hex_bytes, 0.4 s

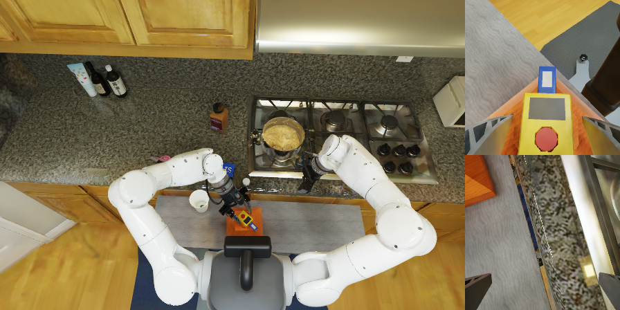R 277 1038 495, -24 97 8, 32 0 95, 84. L 40 1111 357, 47 76 -45, -69 0 -72, 58. Camera 1172, -1 86 51, 100 1 0

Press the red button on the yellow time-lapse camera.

80080080080080080000085C80378B8008008004DD
